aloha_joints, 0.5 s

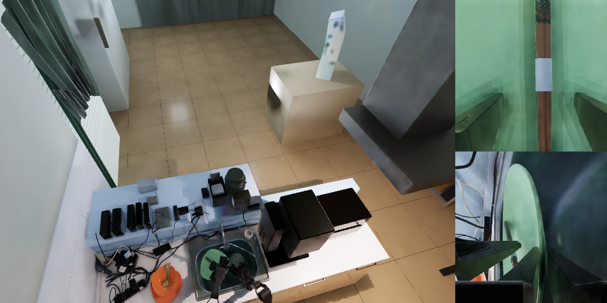R joints 18 135 58 58 -22 74, 489 -22 -5, 72 63 -30, -12 -32 -94, 3. L joints -25 136 108 -41 -13 -65, 501 55 -1, 40 7 -91, 62 -75 22, 55. Camera -65 126 2064, 64 -16 -75, -25 -97 0
[-0.441, 2.381, 1.881, -0.716, -0.233, -1.132, 0.63, 0.309, 2.348, 1.014, 1.007, -0.390, 1.284, 0.03]

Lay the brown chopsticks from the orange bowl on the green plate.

[-0.443, 2.314, 1.922, -0.823, -0.232, -1.136, 0.65, 0.309, 2.348, 1.014, 1.007, -0.390, 1.284, 0.00]
